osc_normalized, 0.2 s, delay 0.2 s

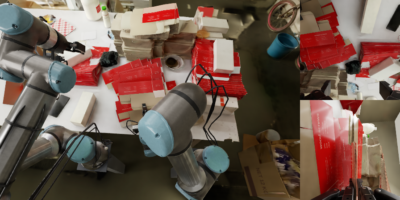R 327 50 116, 96 21 -17, 16 3 99, 8. L 372 358 528, 48 -1 -87, -2 100 -2, 87. Camera -119 -7 1070, 46 2 -89, 7 -100 1

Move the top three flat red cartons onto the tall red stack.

[0.036, 0.025, 0.357, -0.001, 0.023, -0.004, 0.99, 0.000, 0.000, 0.000, 0.000, 0.000, 0.000, -0.99]
